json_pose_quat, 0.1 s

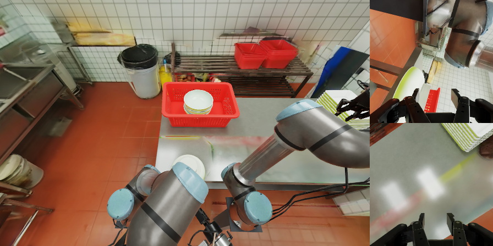R 412 -813 352, 8 2 -100, -54 -84 -7, 47. L 27 -25 110, 80 60 -9, -9 27 96, 65. Camera -112 10 932, 63 2 -78, 2 -100 -1
{"right": {"position": [0.412, -0.813, 0.352], "rotation": [0.023, -0.959, 0.281, -0.037], "gripper": 0.047}, "left": {"position": [0.027, -0.025, 0.110], "rotation": [0.381, 0.239, 0.699, 0.557], "gripper": 0.065}}

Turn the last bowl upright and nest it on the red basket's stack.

{"left": {"position": [0.062, -0.008, 0.015], "rotation": [0.518, 0.324, 0.522, 0.595]}}
